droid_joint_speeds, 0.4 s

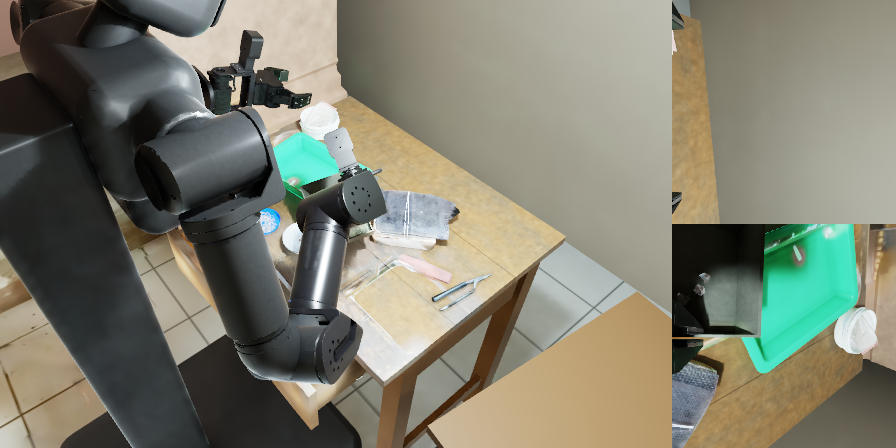R joints 4 -26 31 -126 22 46 42, 404 -47 114, 48 56 -67, 87 -40 29, 2. L joints 22 9 3 -137 8 40 -6, 466 220 228, 96 -15 -25, -16 -99 0, 107. Camera -188 -701 920, 44 54 -72, 77 -63 0

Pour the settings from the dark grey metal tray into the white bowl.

[-0.02, 0.21, 0.14, 0.10, 0.11, -0.12, -0.28, 1.00, 0.00, 0.00, 0.00, 0.00, 0.00, 0.00, 0.00, 0.00]
